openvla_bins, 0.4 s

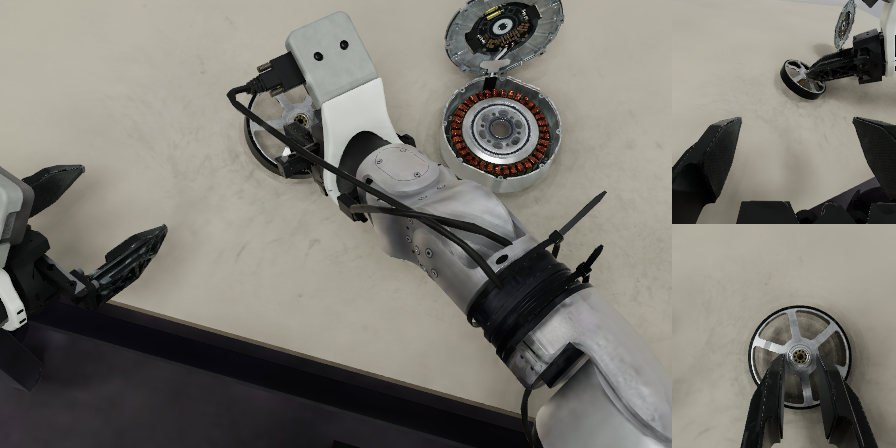R -23 -78 732, -44 -40 80, 86 -43 26, 23. L -157 -13 653, 64 -52 56, 76 51 -40, 82. Camera 681, 0 -40 -92

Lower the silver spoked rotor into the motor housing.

127 128 130 128 130 128 73 128 128 128 128 128 128 255
